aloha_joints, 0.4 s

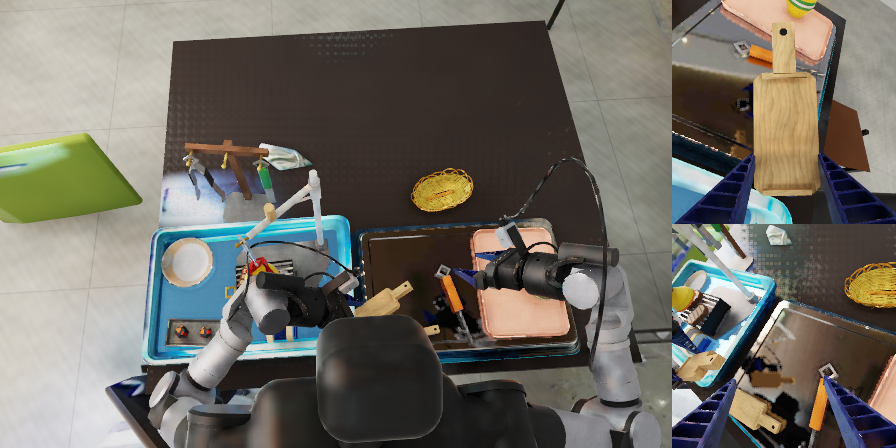R joints 3 -57 -27 -117 -99 78 -104, 345 -286 262, 46 62 -63, 52 -77 -38, 80. L joints -22 30 -27 -123 67 74 100, 266 -53 174, 3 -80 -60, -88 -30 37, 56. Camera 6 25 1356, 38 -2 -92, -7 -100 -1
[-0.388, 0.527, -0.465, -2.139, 1.161, 1.286, 1.746, 0.54, 0.060, -0.995, -0.473, -2.038, -1.730, 1.366, -1.810, 0.77]

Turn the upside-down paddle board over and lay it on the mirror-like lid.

[-0.618, 0.415, -0.655, -1.928, 0.968, 1.342, 1.814, 0.14, 0.143, -1.001, -0.565, -2.024, -1.618, 1.341, -1.954, 0.78]
